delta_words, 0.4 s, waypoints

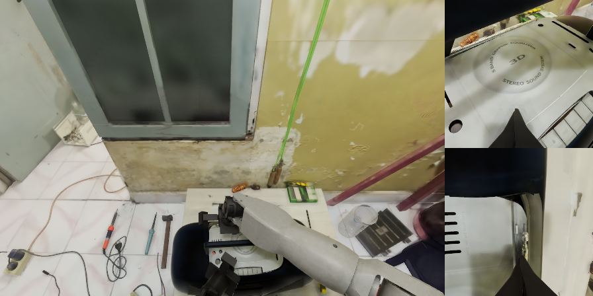R 3 821 326, -16 98 13, -5 -14 99, 0. L 33 822 199, 50 48 72, 82 -1 -57, 0. Base. Camera 1035, -1 76 65, 100 1 0

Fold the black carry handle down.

R right 26 up 62 away 19 tipnear 1 cw 3 tipleft 5 open 40 L left 12 up 23 near 21 tipnear 6 cw 1 tipleft 3 B500500500
